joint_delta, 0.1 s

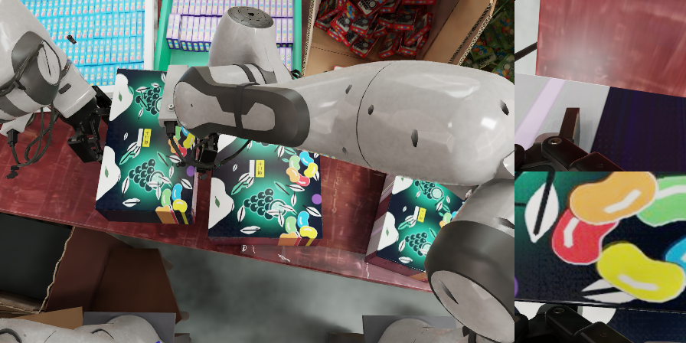R joints 25 18 18 -117 25 132 115, 394 145 158, -26 31 -91, 96 0 -27, 89. L joints -11 -5 20 -140 -11 120 102, 404 330 175, -22 -24 -95, 97 1 -23, 89. Camera 71 25 948, 34 0 -94, 1 -100 0

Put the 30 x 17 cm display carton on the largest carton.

R480436518464571511458501 L473452468475482484447500
